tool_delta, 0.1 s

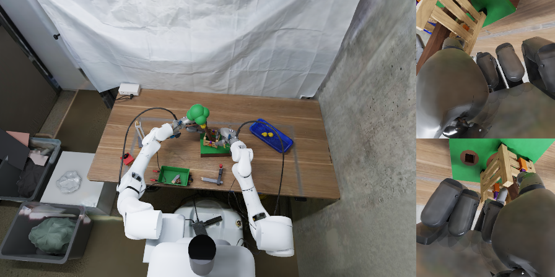R 68 1147 676, -41 91 10, -24 0 -97, 27, tips -29 -148 234, -26 -182 235, -7 -141 131, 15 -145 126, 32 -145 125. L -1 1161 769, 72 69 -12, 17 0 99, 30, tips -49 141 238, -47 179 238, -17 134 146, 1 139 144, 16 149 121. Camera 1299, 2 86 51, 100 -2 0

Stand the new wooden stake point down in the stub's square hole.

R503492464501494503503i500500500m500500500 L512499469499500499506t499498500i499502500
